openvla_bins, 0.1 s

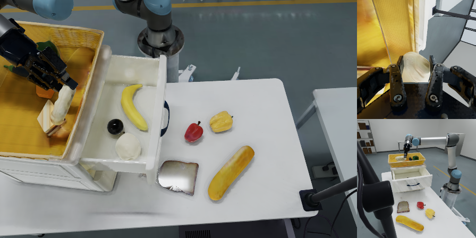R -280 -78 653, 69 62 36, 64 -31 -70, 48. Camera 967, 0 -47 -88

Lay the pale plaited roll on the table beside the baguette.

137 125 119 128 126 130 21
